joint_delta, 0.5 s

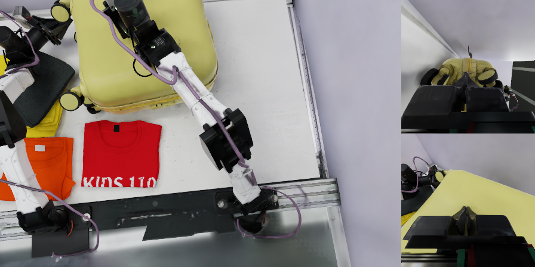R joints 30 124 117 -12 -3 -1, 545 19 254, 80 51 -32, 54 -84 0, 0. L joints 6 153 110 40 48 -92, 650 234 111, 75 -66 -3, 7 3 100, 0. Camera 66 -159 885, 20 -2 -98, -10 -100 0

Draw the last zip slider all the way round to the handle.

R499507504498527507500 L472573656434434492513
